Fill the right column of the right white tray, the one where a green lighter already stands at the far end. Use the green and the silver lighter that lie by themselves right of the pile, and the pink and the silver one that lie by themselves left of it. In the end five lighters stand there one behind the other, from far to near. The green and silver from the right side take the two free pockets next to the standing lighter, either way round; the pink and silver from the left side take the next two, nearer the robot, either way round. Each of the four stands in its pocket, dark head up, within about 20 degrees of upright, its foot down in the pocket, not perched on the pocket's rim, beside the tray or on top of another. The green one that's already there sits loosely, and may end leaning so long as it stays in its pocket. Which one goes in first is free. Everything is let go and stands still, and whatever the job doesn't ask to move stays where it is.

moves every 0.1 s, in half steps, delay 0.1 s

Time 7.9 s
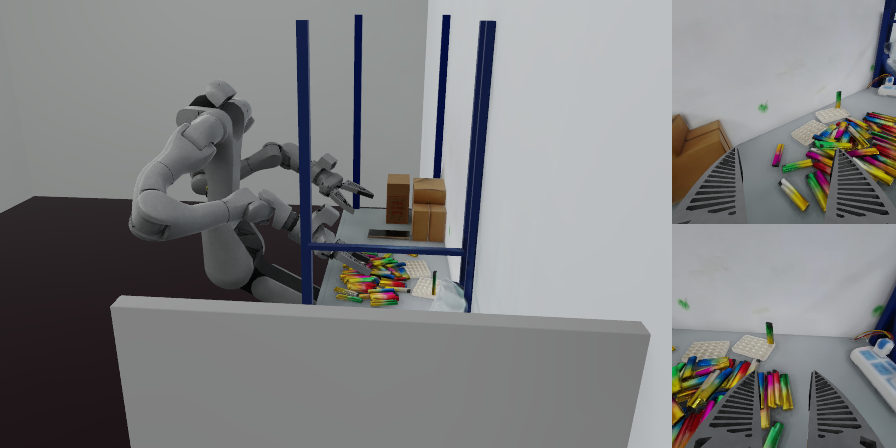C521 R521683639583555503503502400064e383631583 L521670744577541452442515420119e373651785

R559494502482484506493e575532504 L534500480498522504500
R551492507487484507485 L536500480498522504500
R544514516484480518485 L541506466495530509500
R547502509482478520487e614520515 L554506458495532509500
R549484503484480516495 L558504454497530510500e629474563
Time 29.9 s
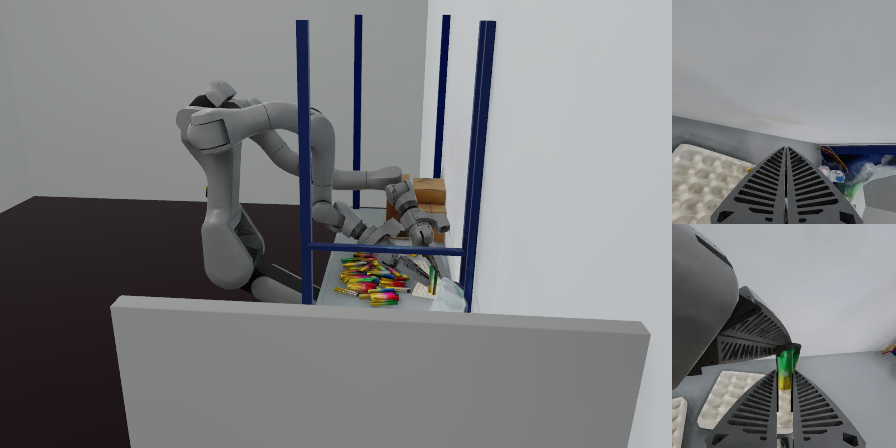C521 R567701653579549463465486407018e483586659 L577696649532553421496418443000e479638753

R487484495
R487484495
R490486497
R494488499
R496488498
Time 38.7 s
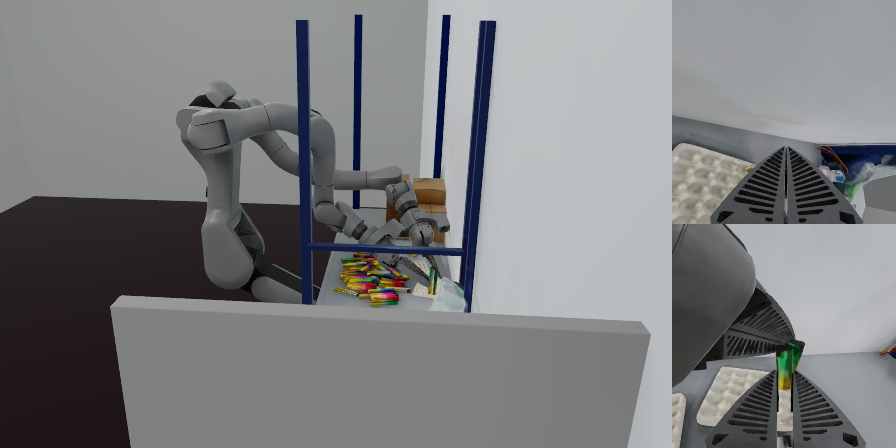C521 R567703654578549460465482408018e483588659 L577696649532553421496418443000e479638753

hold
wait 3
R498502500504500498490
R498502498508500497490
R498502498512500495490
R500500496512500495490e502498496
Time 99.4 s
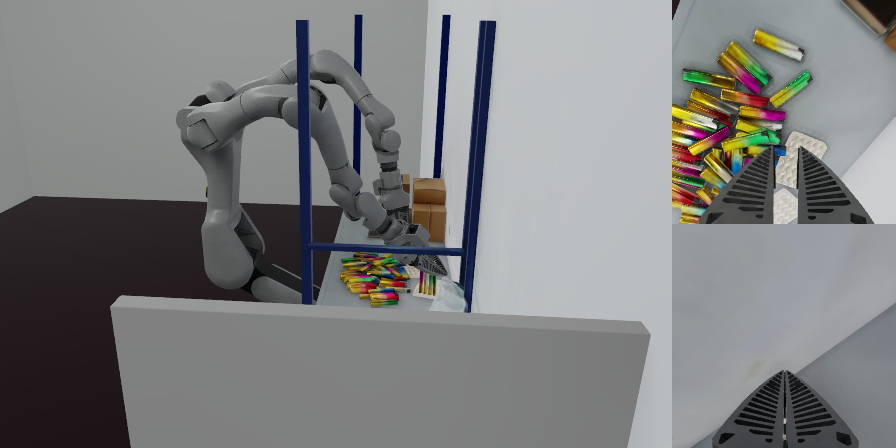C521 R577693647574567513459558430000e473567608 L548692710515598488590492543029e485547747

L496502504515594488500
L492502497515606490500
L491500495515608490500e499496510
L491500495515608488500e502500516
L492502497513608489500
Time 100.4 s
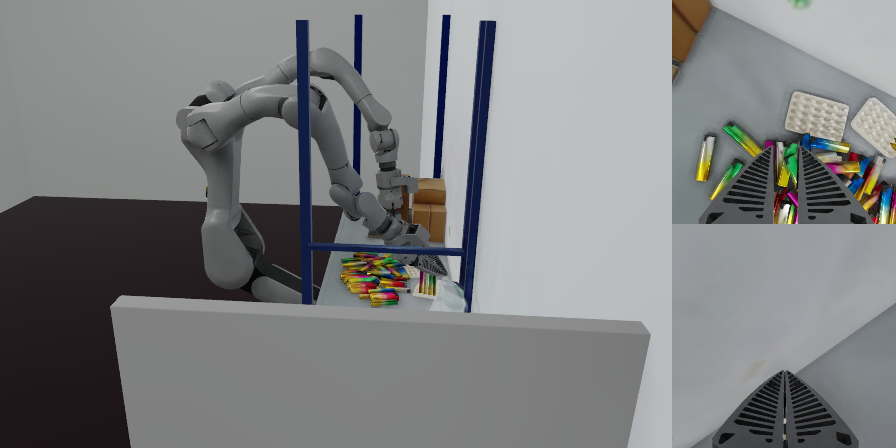C521 R577693647574567513459558430000e473567608 L545693715510599494528491404029e485547746

L475516549510508515500
L468518560510510519500
L471516553508508517500
L473516551504510518500
L471518555502510518500
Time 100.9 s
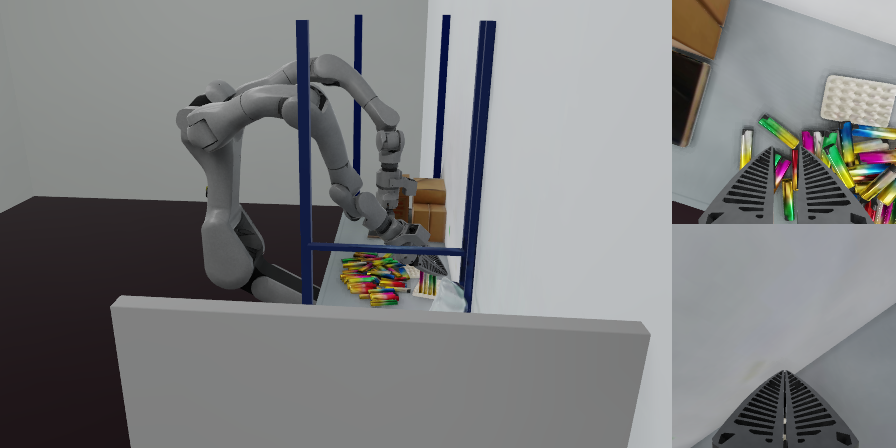C521 R577693647574567513459558430000e473567608 L539695726497600500521500402029e488552750

L473518553502508518500e519538532
L481512532501504512500e513528525
L485512526497502510500
L485510526495504509500
L487510525497504508500
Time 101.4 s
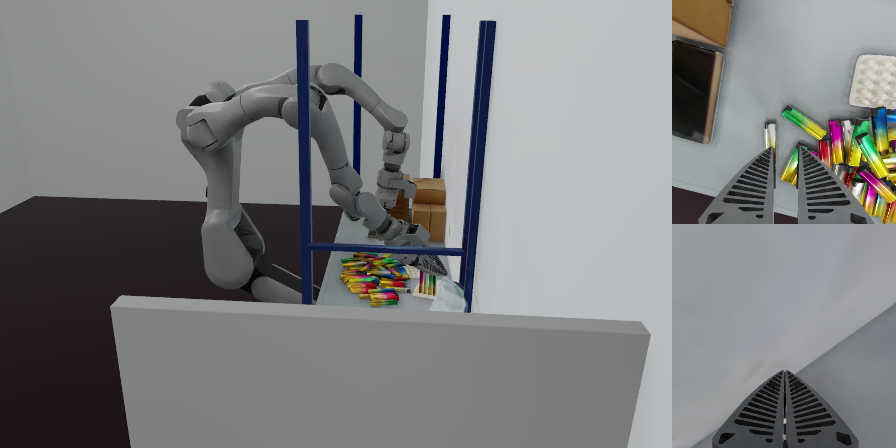C521 R577693647574567513459558430000e473567608 L534698737485599500514502401029e491560756

L488508519497502508500
L490508517497502506500
L489508515
L491506511498502504500
L493504509
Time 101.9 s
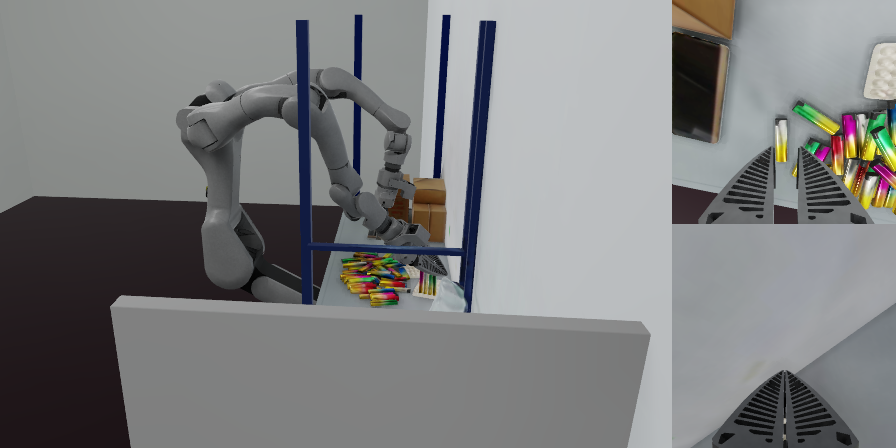C521 R577693647574567513459558430000e473567608 L532699740481598498512501401029e492563758

L493506511498502504500
L493506511
L495506509498500504500
L496504502
L496504500
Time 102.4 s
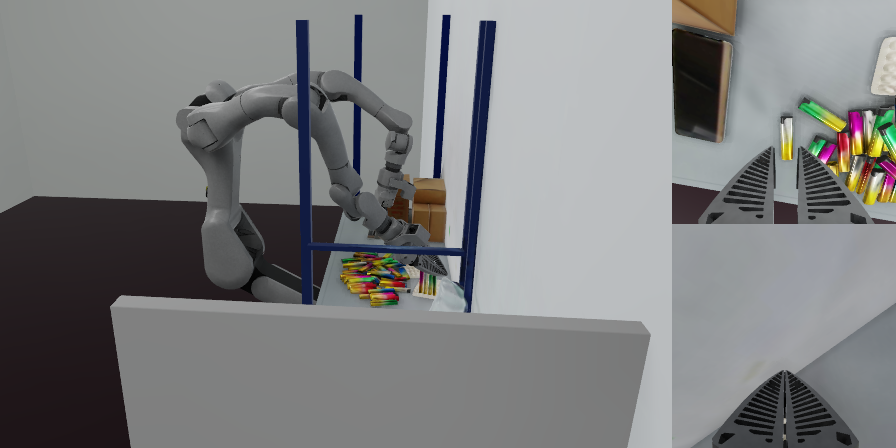C521 R577693647574567513459558430000e473567608 L531699742478598498511500401029e493566759

L496504498
L496504498
L498502498
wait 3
L498520500500498504500
L496534498499496508500
L494538501499496510500
L494524503501498506500
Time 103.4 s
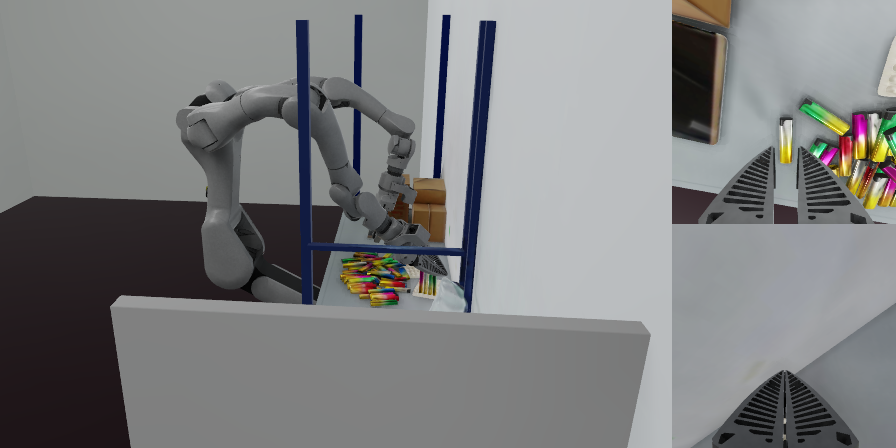C521 R577693647574567513459558430000e473567608 L531703742475597496513499401029e495571758

L496520502
L500518500
L500520502
L500516502
L502510502
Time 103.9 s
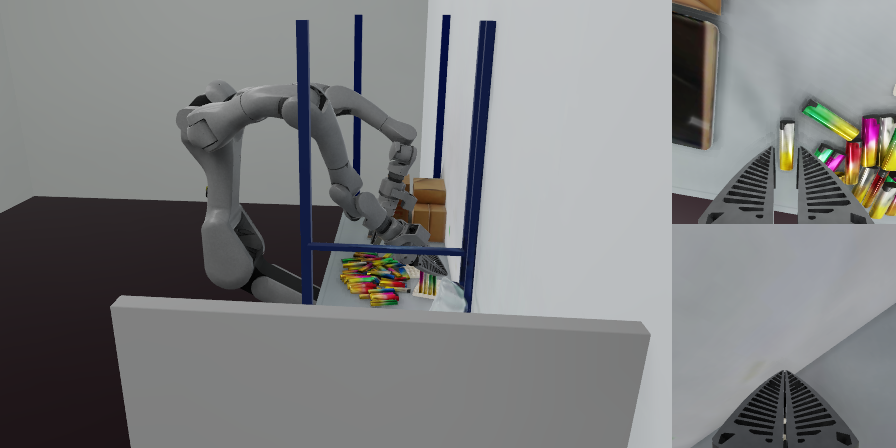C521 R577693647574567513459558430000e473567608 L530708742472596496514500401029e496578756

L504508502
L502510502
L502510500
L502508500
L502506502
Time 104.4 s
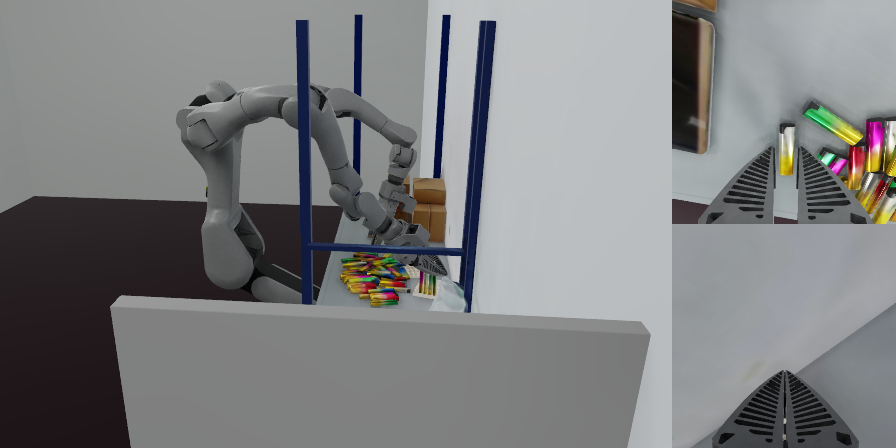C521 R577693647574567513459558430000e473567608 L530710742473596496514500401029e496580756

L502506502
L502504502
L502504502500500500493
L502502502500500500493
L500502500500500500494
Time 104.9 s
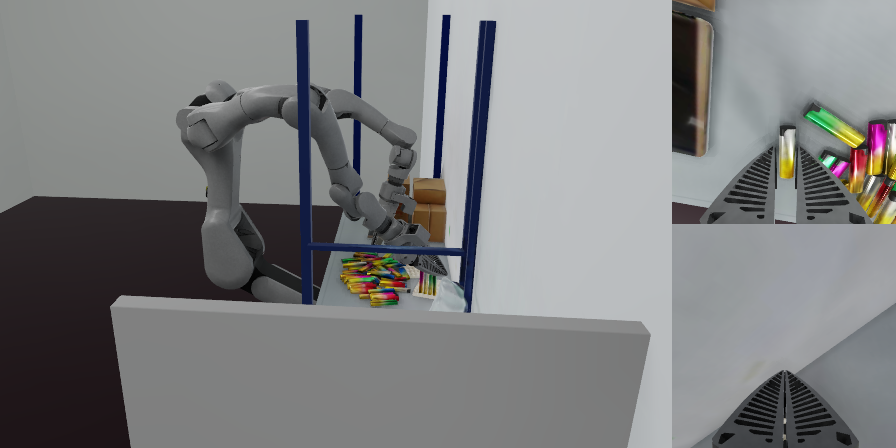C521 R577693647574567513459558430000e473567608 L530711742473596496514500401024e496581755

hold
L502500500500500500486
L502500500500500500486
L500500500500500500488
L500500500500500500492
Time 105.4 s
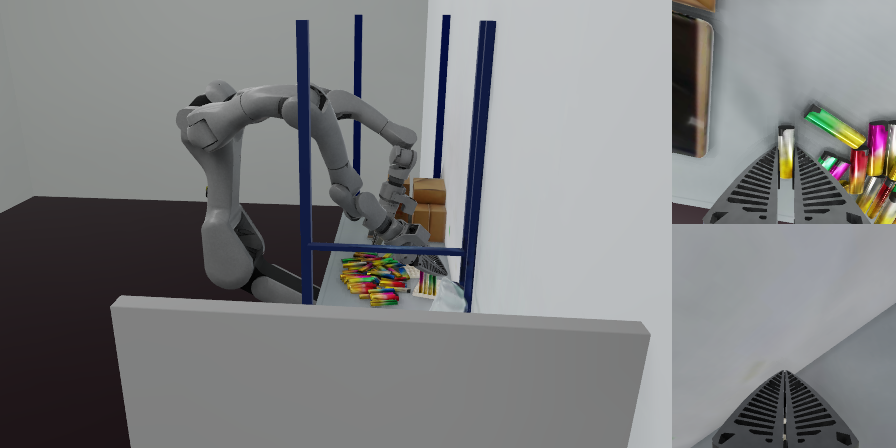C521 R577693647574567513459558430000e473567608 L530711742473596496514500401018e496581755

L500500500500500500492
L500500500500500500492
hold
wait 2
L500494500
L500486500
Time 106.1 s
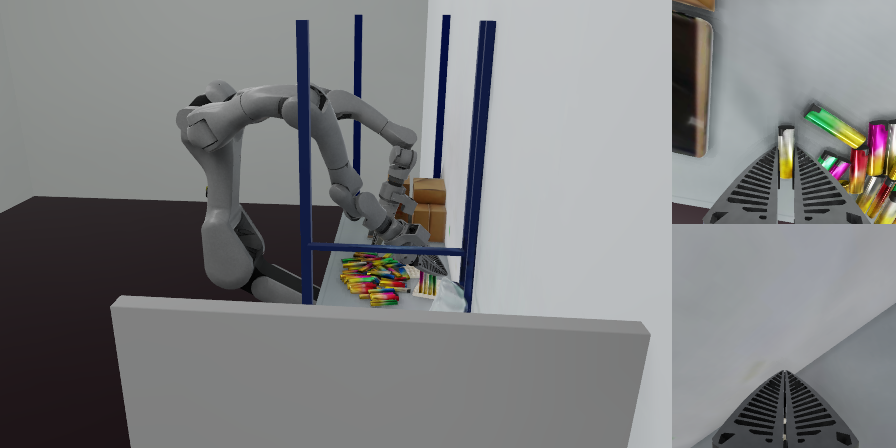C521 R577693647574567513459558430000e473567608 L530711742472596496514500401018e495577756

L502458502501500490490
L504436504504500481490
L519424474507492471490
L527430453509488465490
L526444439505484469490e458402498
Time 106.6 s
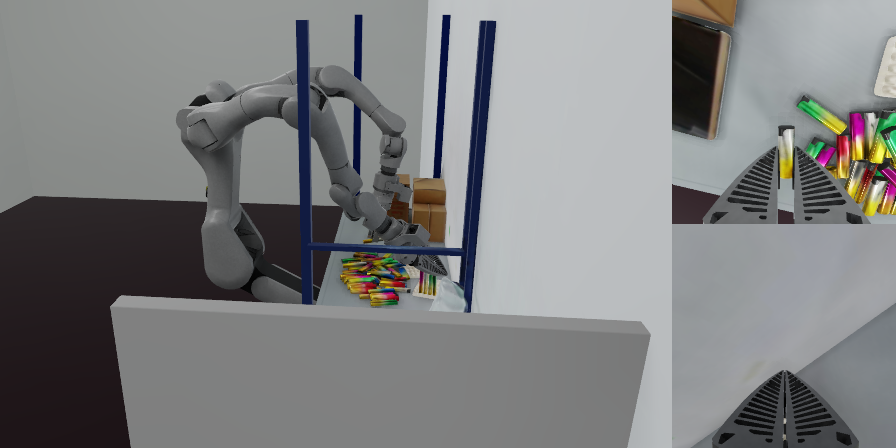C521 R577693647574567513459558430000e473567608 L530700739485599499517502401018e491559759

L526458437499484474490
L524468443498484478490
L522472439490482481490
L524472435484482482490
L519478450486486485490
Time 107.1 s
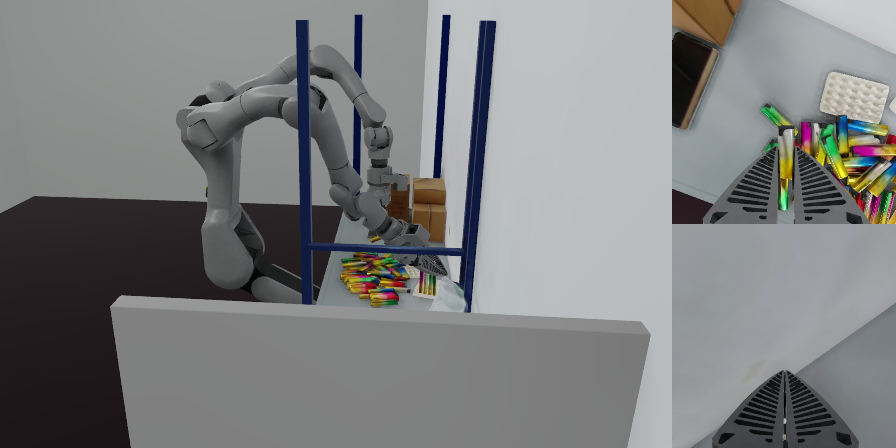C521 R577693647574567513459558430000e473567608 L535692723506600495531493405018e483544758

L521480450481484488490
L524482439475478488490
L524486441473476487490
L523490445472476485490
L521494450472476485490
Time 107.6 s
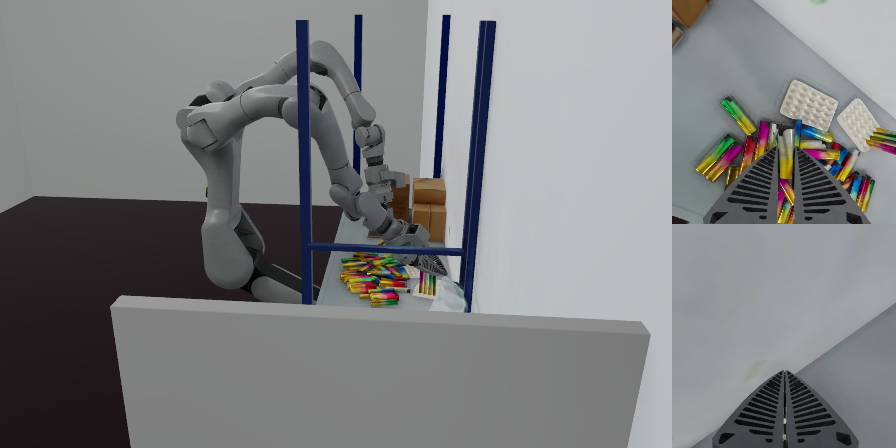C521 R577693647574567513459558430000e473567608 L540688707520595477545470416018e481541763

L519496454472476485490
L518500456472478485490
L515502454473478487490
L515504454473478487490
L516506456473478487490
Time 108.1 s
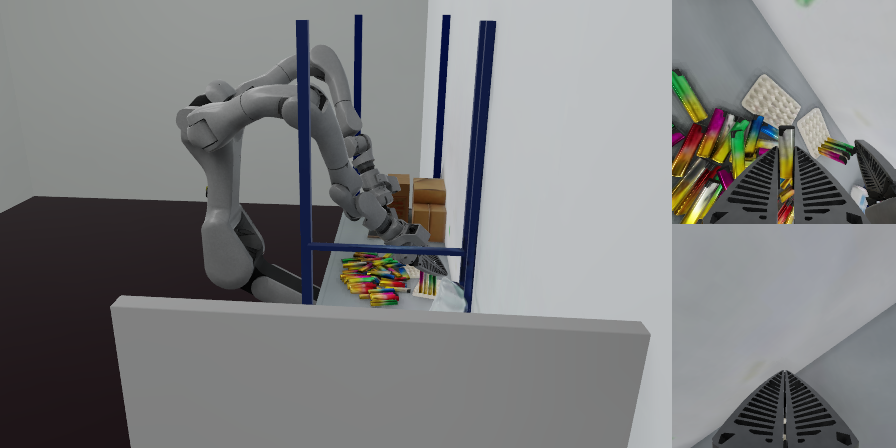C521 R577693647574567513459558430000e473567608 L546686693539582459554444437017e483545769

L514508456473478489490
L514508458471478489490
L514510458471480489490e530578517
L512512459471480489490
L502516482458460518490
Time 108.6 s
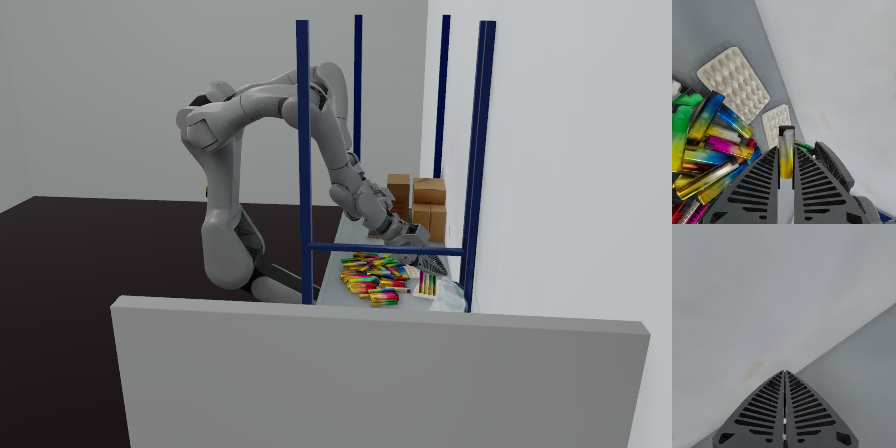C521 R577693647574567513459558430000e473567608 L552684680557563447554423466017e489560773

L492520503445442548490
L499512510437436557490
L501512510437434557490
L501512510437434557490
L499512510437436557490
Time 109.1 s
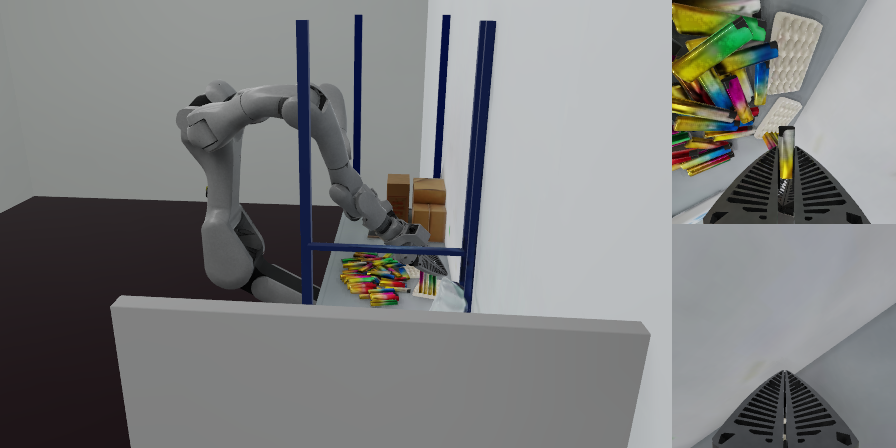C521 R577693647574567513459558430000e473567608 L551685678560560447580453537017e489578787

L501512510437436557490
L503510510437434557490e474572543
L501510508437434557490e474572537
L491522511438436559490
L495516509437436557490
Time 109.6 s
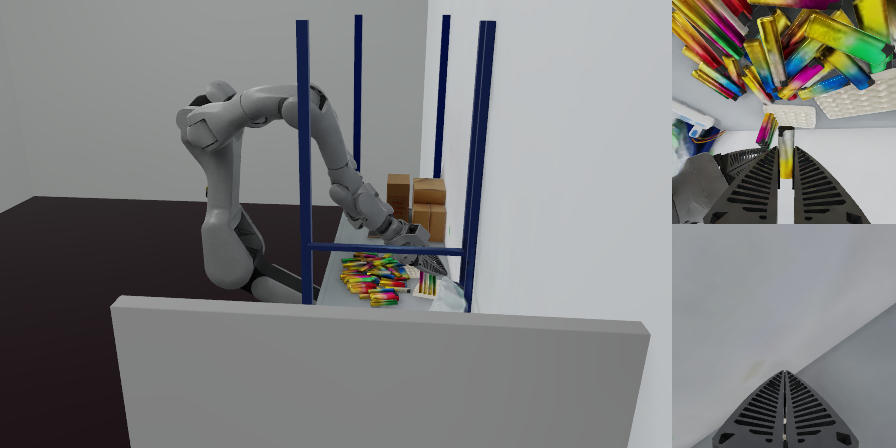C521 R577693647574567513459558430000e473567608 L552685678560560447547528584017e483593798

L499512508439434556490
L496510504437436557490
L494510503437436557490e475566511
L495514507439436556490e473572507
L484526506440436558490
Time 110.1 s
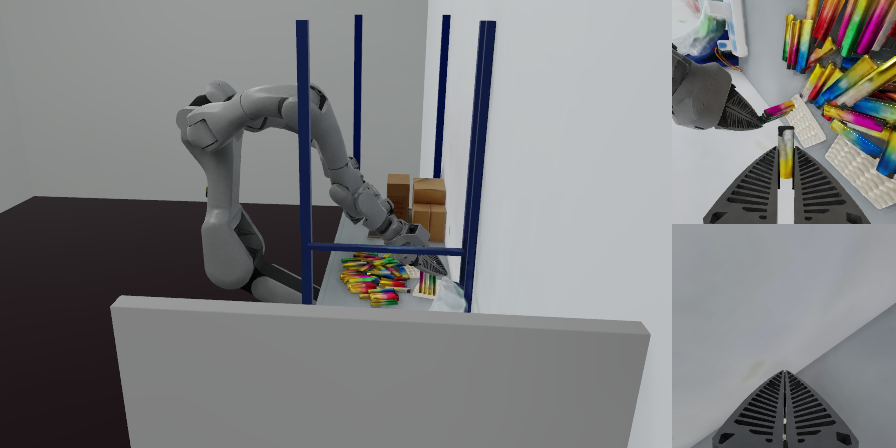C521 R577693647574567513459558430000e473567608 L553683679560560447472578556017e478607801

L486522503438436559490
L488520501437436557490
L484524502440438558490
L478530500440438560490
L480532498438438561490
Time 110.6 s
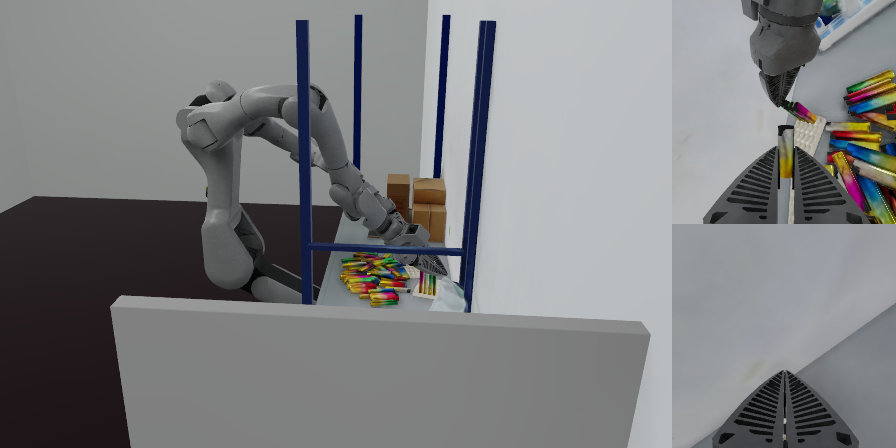C521 R577693647574567513459558430000e473567608 L554682680561559447423560478017e469628798

L473538495438438563490
L471536489436440563490
L470530483434440561490
L473530454453456531490
L474528424474470501490e417552432
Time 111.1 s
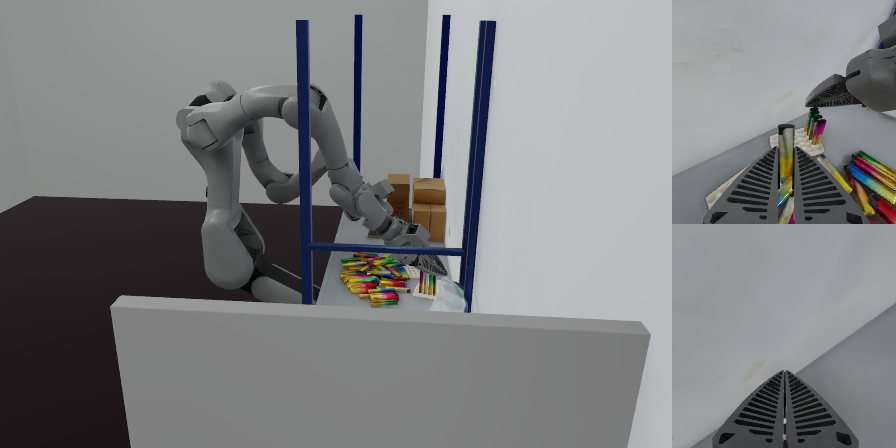C521 R577693647574567513459558430000e473567608 L553685680562559448439495421017e448659777

L487520427480472486490e425532457
L496520440482472486490
L494516464489484493490
L497512470491486491490
L503510468493484487490
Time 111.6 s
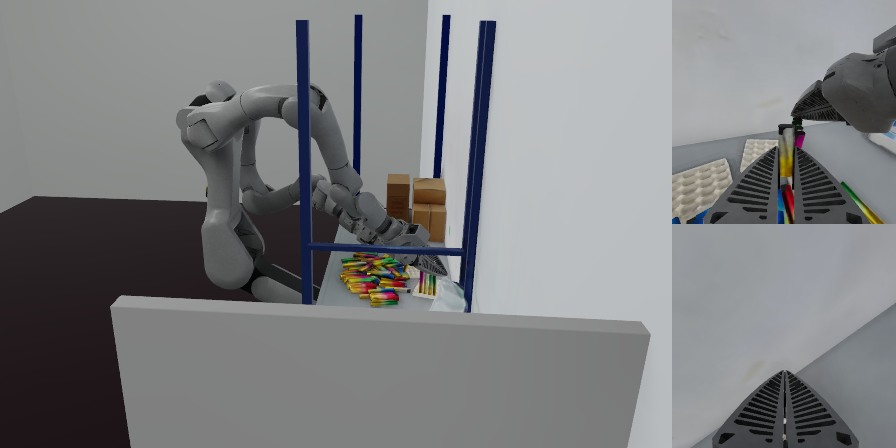C521 R577693647574567513459558430000e473567608 L552689665579544456457488411017e431667764

L496516462491486491490
L500510480493490495490
L503510486493494493490
L507512487493496491490
L505516487493498493490
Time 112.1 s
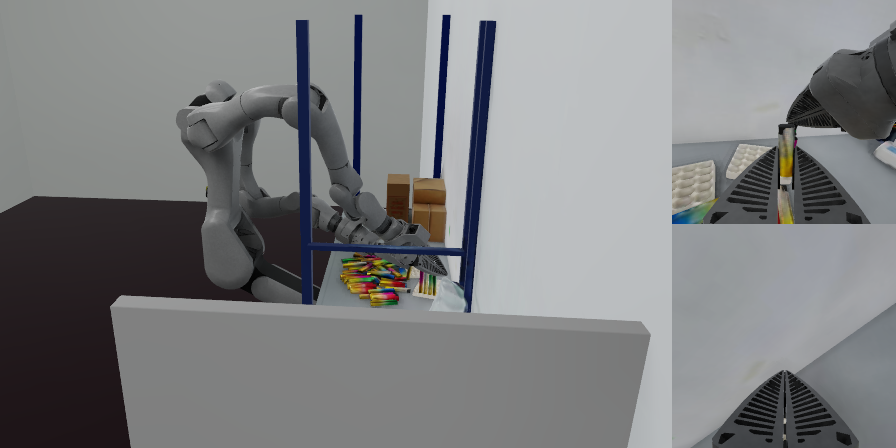C521 R577693647574567513459558430000e473567608 L552691659585535460463484408017e427668760

L503512492495498492490
L501510492497498494490
L501510492497498494490
L503508492495500494490
L503508490495500494490
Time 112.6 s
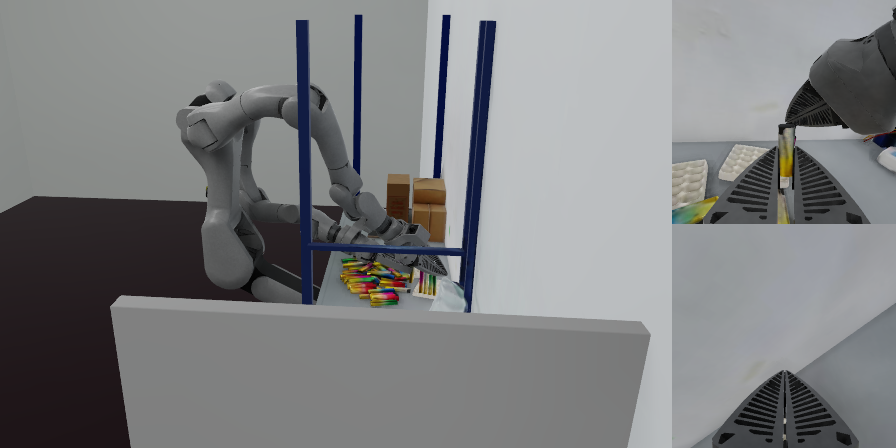C521 R577693647574567513459558430000e473567608 L553694657587529460464483408017e426669759

L501506492
L499502494
L500498496
L500496496
L500496496
hold
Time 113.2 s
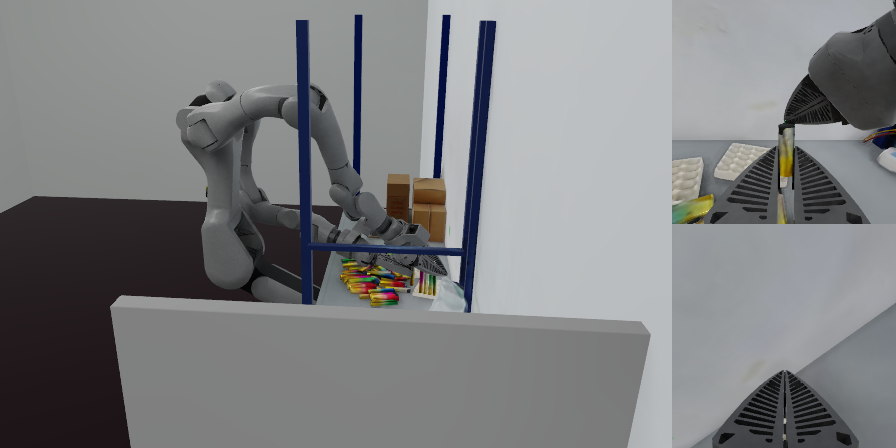C521 R577693647574567513459558430000e473567608 L554695656588527460464482408017e426669758

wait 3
L506506499
L514514499
L510510501
L510508503
L510510503
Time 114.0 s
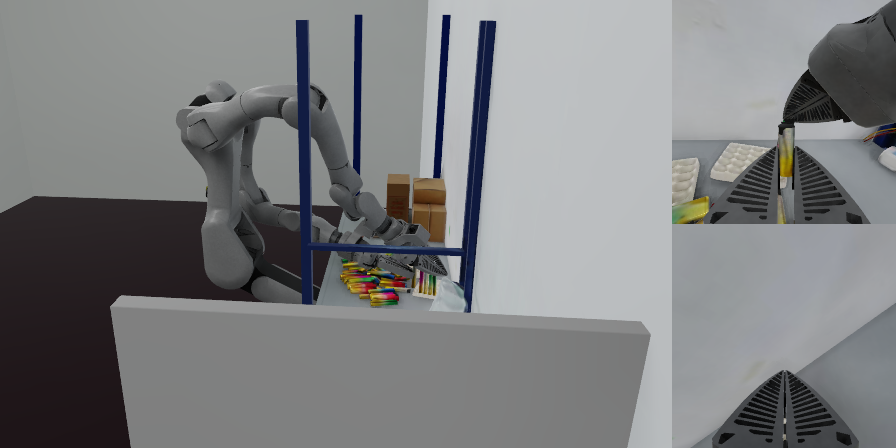C521 R577693647574567513459558430000e473567608 L555697655588527460463482409017e428668758

L508508503
L506506503
L506508503
L506510503
L504508504
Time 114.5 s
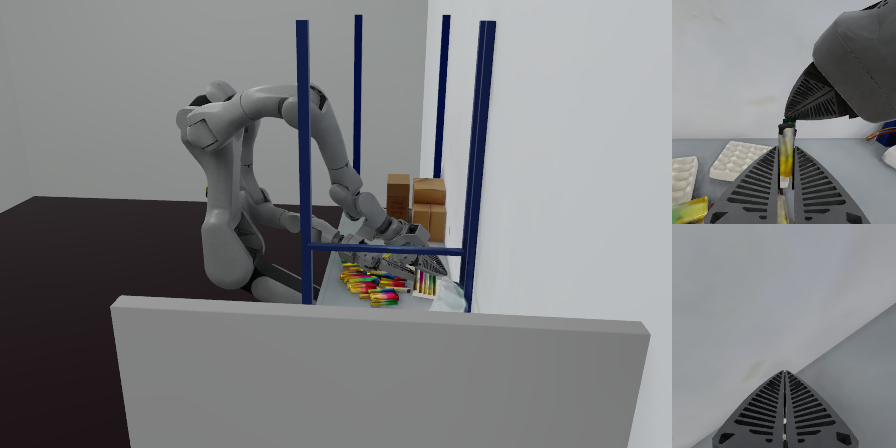C521 R577693647574567513459558430000e473567608 L556699655588527460463483409017e429668757

L504508504
L502510504
L502506504
L502504504
L502502504
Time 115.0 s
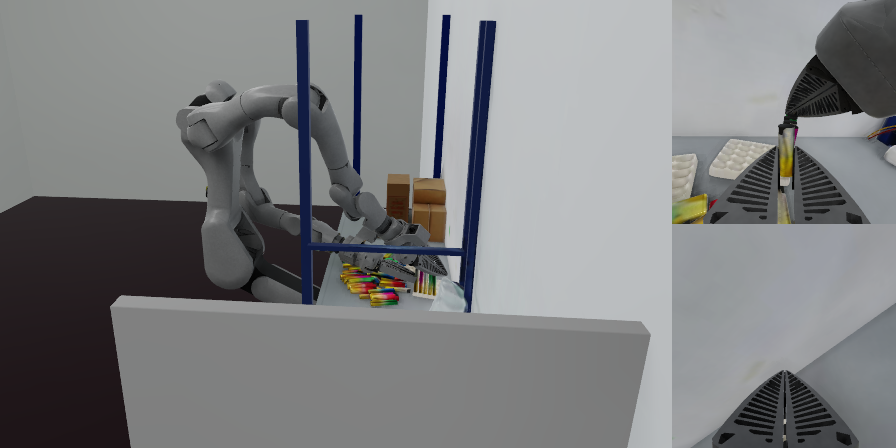C521 R577693647574567513459558430000e473567608 L557700655588527460463482409017e429668757

L502502504
L502502504
L502502504
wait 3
L500502502
L498502502
L498502504
L498502504
L499502506
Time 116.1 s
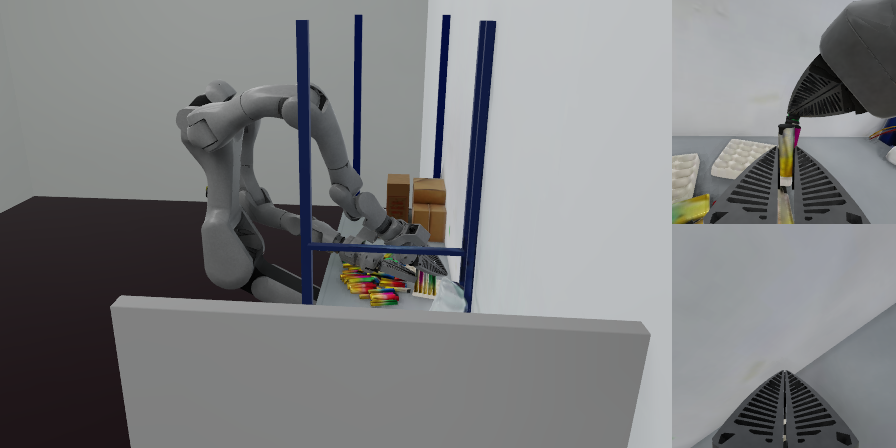C521 R577693647574567513459558430000e473567608 L557700656588527460464482408017e429668758

L499502506
L501504506
L501504506
L498506504
L498508502
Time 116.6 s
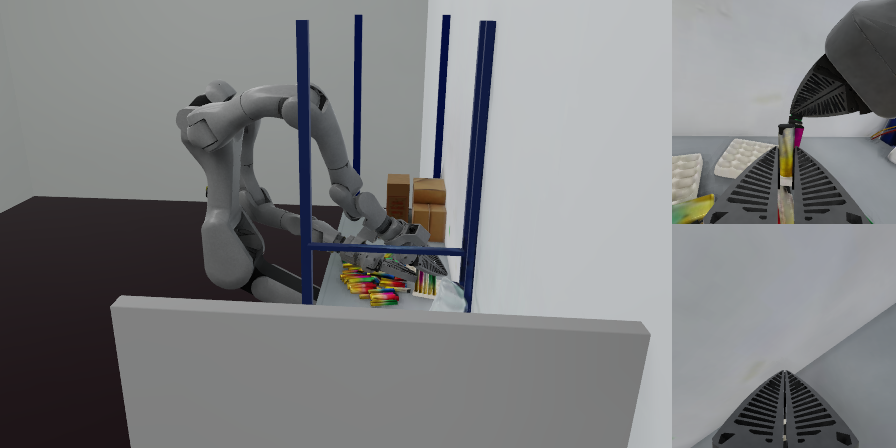C521 R577693647574567513459558430000e473567608 L557700657588527460464482409017e429668758

L498506500
hold
hold
hold
L498500498504500500490
L498500496506500499490
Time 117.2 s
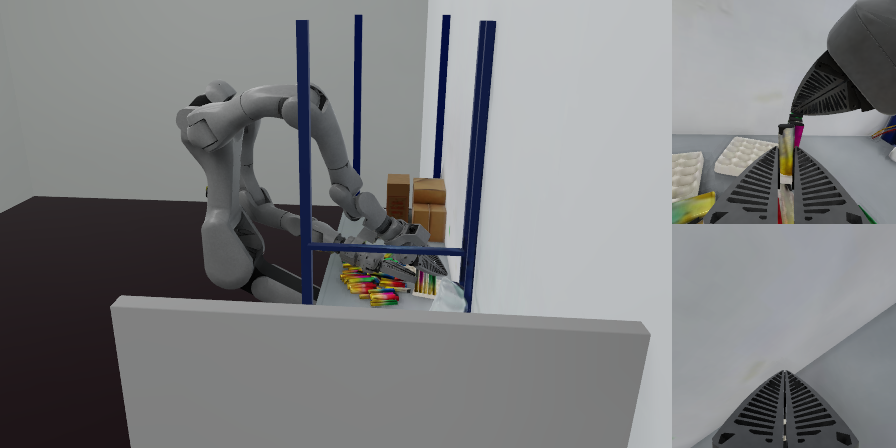C521 R577693647574567513459558430000e473567608 L557701658588527460464483408017e429668758

L498500496508500497490
L500500496510500497490
L500500496510500497490
L502500496508500497490
L502500496508500497490
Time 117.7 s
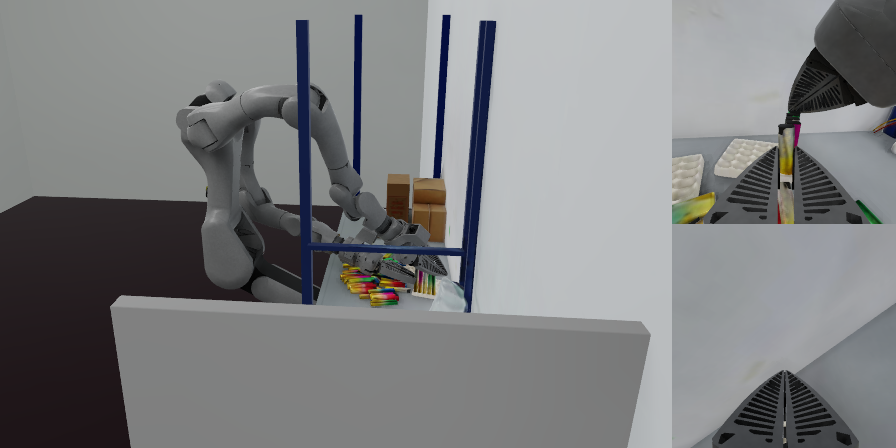C521 R577693647574567513459558430000e473567608 L557702657588528462464489408017e430668758

L500500496510500497490
L500500496510500495490
L500500496510500495490
L502498498506500497524
L502498500502500500524
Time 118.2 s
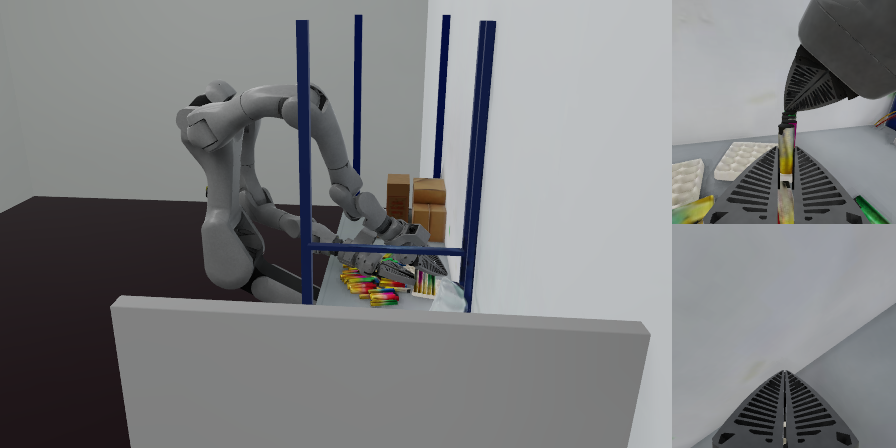C521 R577693647574567513459558430000e473567608 L556702656589527464463496407020e431668757

L502498500502500500517
hold
hold
hold
hold
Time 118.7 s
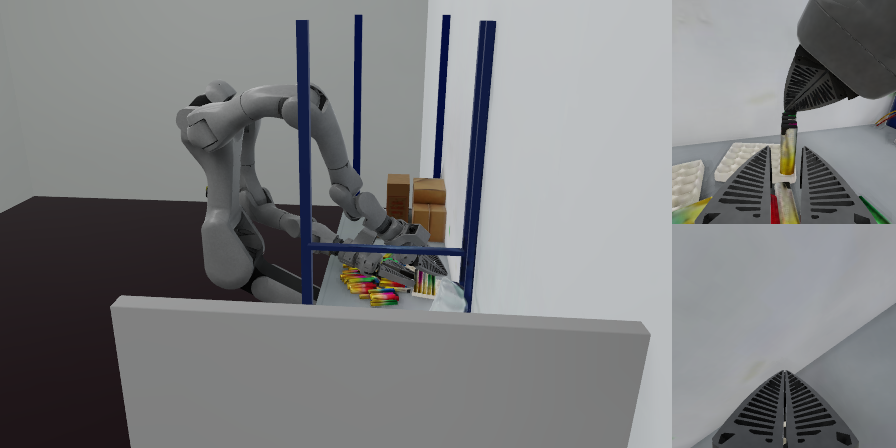C521 R577693647574567513459558430000e472567608 L557702656589528464463497407039e431668757

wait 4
R483482494500498500514 L481488508500500504500
R466464485498498500506 L463476516503500506500
R461458470494498499533 L455472529503500510500
R464464459489496495529 L455470537503500512500
R468472461489496495518 L462470538503500510500
R475478470492498497540 L469476531503500508500
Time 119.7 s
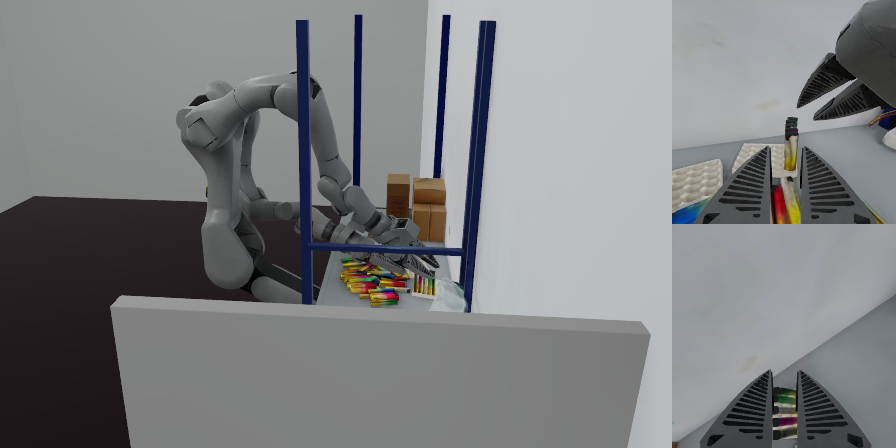C521 R567687640573567510461554425034e468558605 L548692662587534464463497407039e425669761

R481482476494498497539 L477482527503500508500
R486486479496498496522 L482486522501500506500
R488488483496498498505 L484488518500500504500
R490490485e497480512 L485492514502500504500e484502498
R493490489496498498500e499482514 L489496511e487502493
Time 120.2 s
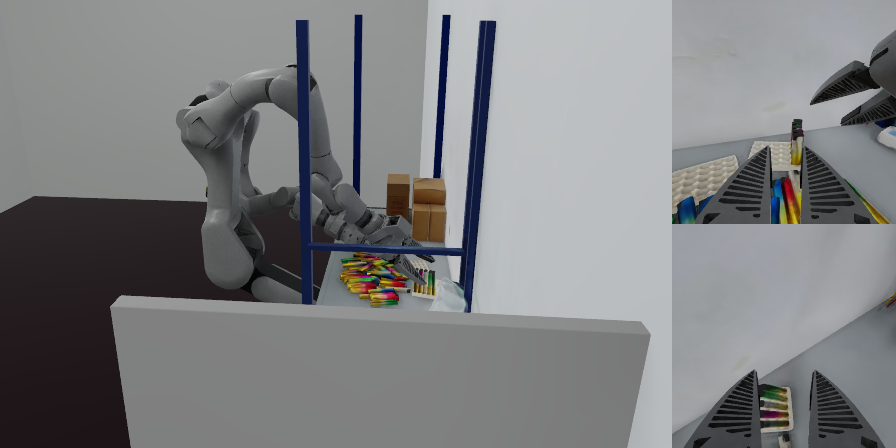C521 R563685635574567509462552423071e465554605 L544687667586538465463497407039e421669763

R491494495 L491496509500500504500
R493494493 L493498509
R497492492 L495496507
R497492492498498498500 L493498507500500504500
R497494490 L493498507
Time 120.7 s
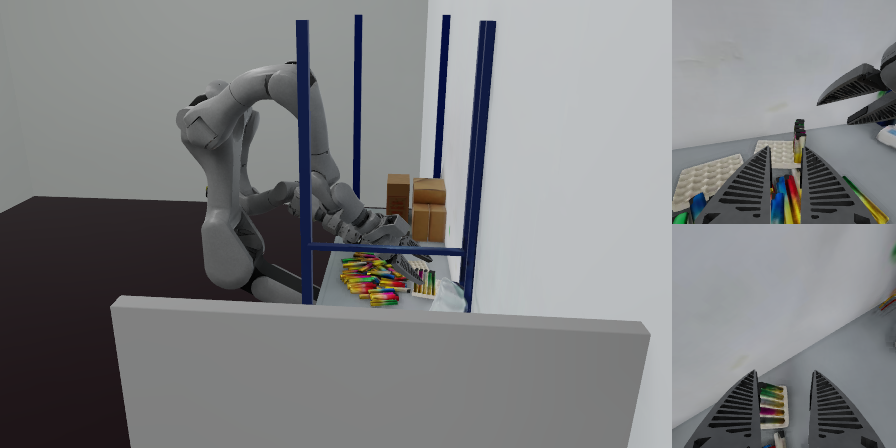C521 R561684634574567509464550421071e465552605 L542685669585540466463498407039e419669763

R497496488e495500492 L494500505
R499496490 L496502502
R499496492 L498504502
R501496494e503496508 L498506502
R502498496e505496510 L498506502
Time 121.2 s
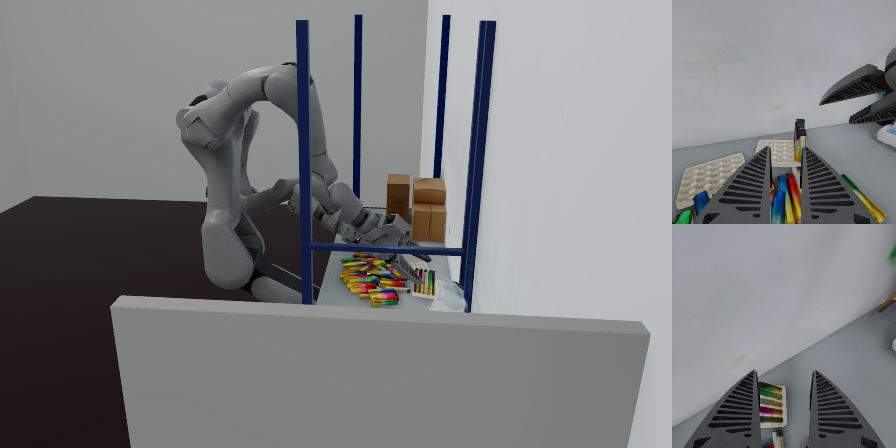C521 R560684633574567509464550421071e463553603 L542685669585540466463498407039e419669762

R502498496e505496510 L498504500
R502498496
R502496496
R502498498
Re505496510
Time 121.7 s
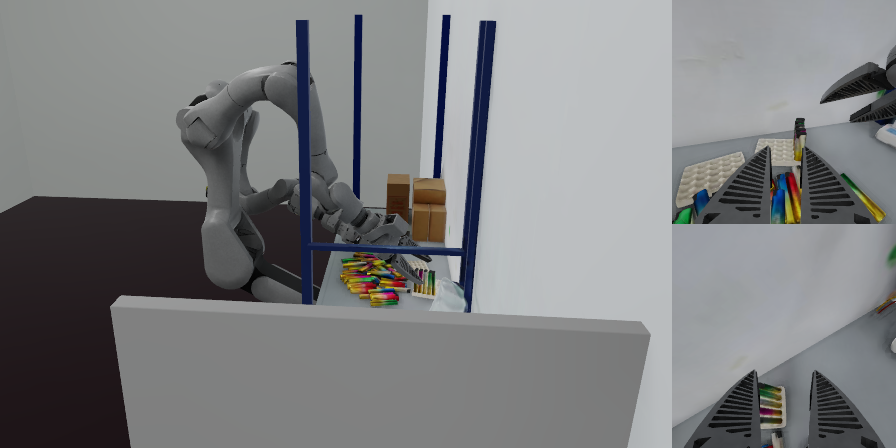C521 R560684632574567508464550421071e463553603 L541685669585540466463497407039e419669762

Re505496510
hold
hold
hold
hold
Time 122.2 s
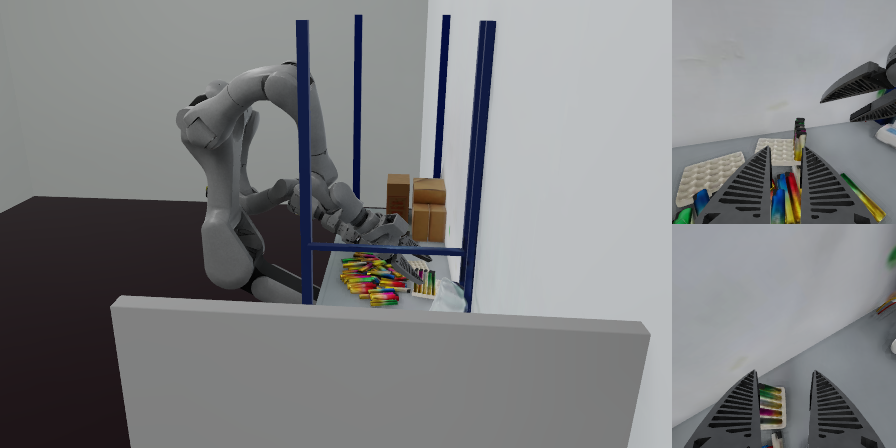C521 R560683632574567508464550421071e463553603 L541685669585541466463497407039e419669762

hold
hold
hold
hold
hold
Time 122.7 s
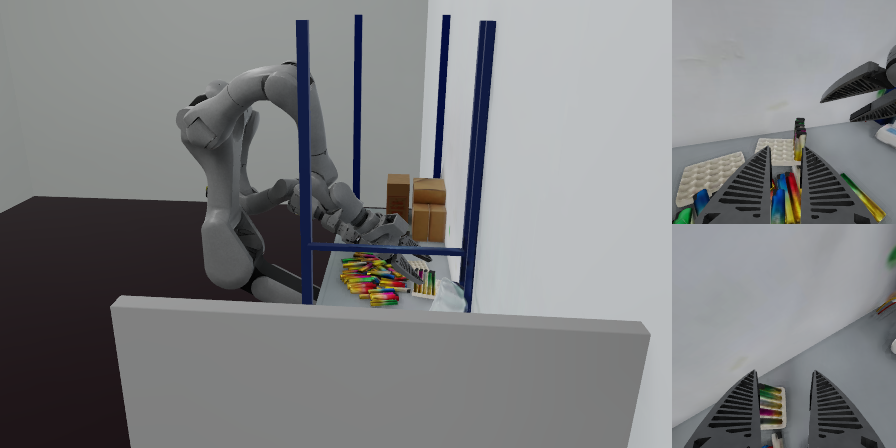C521 R560683632574567508464550421071e463553603 L541685669585541466463497407039e419669762

hold
hold
hold
hold
hold
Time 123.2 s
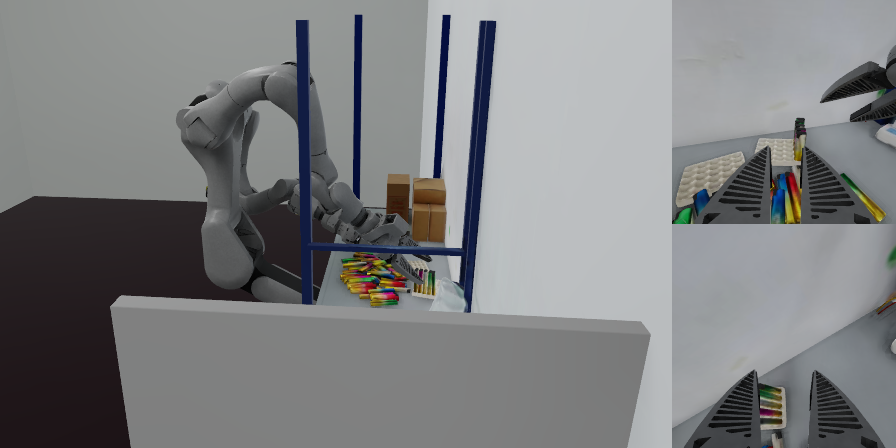C521 R560683632574567508464550421071e463553603 L541685669585541466463497407039e419669762

done
